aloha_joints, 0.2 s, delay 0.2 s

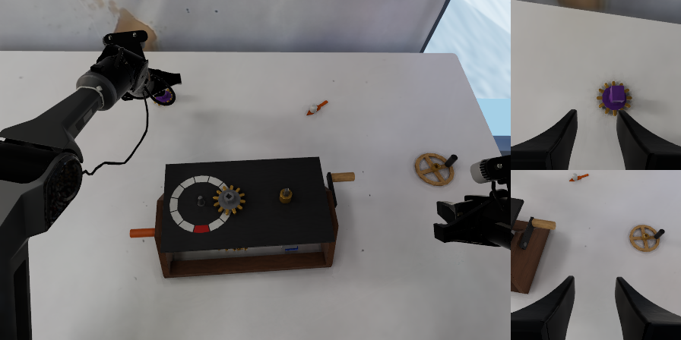R joints -24 53 -36 34 51 -54, 236 -311 199, 64 14 -76, 21 -98 0, 39. L joints -11 133 -109 19 38 -33, 585 224 80, 58 10 -81, 17 -99 -1, 39. Camera 2 4 683, 52 -3 -85, -2 -100 2
[-0.197, 2.320, -1.904, 0.323, 0.659, -0.570, 0.39, -0.423, 0.917, -0.634, 0.587, 0.892, -0.946, 0.39]

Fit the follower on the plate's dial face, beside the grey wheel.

[-0.242, 2.416, -2.017, 0.411, 0.641, -0.692, 0.40, -0.444, 0.914, -0.618, 0.616, 0.879, -0.975, 0.40]
